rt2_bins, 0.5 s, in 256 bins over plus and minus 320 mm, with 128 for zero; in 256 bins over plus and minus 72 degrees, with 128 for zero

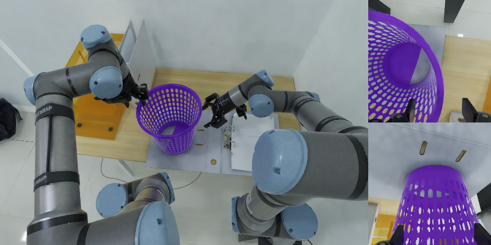R 389 20 154, -21 73 -65, -96 -28 0, 87. L 338 272 316, 1 -10 -100, -10 99 -10, 61. Camera -112 5 992, 49 10 -87, 10 -99 -5

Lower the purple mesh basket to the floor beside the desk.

0 128 128 128 128 128 128 0 128 127 117 128 128 128 154
